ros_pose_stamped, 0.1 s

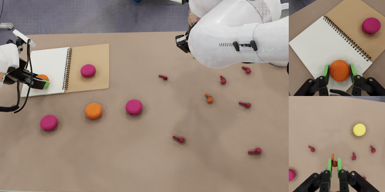R 591 -48 118, 31 4 -95, 16 -99 1, 16. L 573 442 19, 45 -30 -84, -54 -84 0, 49. Camera -12 18 694, 61 10 -78, 7 -99 -8
right_pose: {position: {x: 0.5913, y: -0.0482, z: 0.1181}, orientation: {x: -0.984, y: -0.080, z: -0.156, w: 0.008}}
right_gripper: {position: 0.0159}
left_pose: {position: {x: 0.5732, y: 0.4419, z: 0.0194}, orientation: {x: 0.920, y: -0.271, z: 0.269, w: 0.081}}
left_gripper: {position: 0.0493}

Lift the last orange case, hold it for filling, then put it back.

right_pose: {position: {x: 0.5773, y: -0.0502, z: 0.1405}, orientation: {x: -0.985, y: -0.131, z: -0.110, w: 0.015}}
right_gripper: {position: 0.0004}
left_pose: {position: {x: 0.5731, y: 0.4420, z: 0.0212}, orientation: {x: 0.920, y: -0.273, z: 0.271, w: 0.079}}
left_gripper: {position: 0.0090}
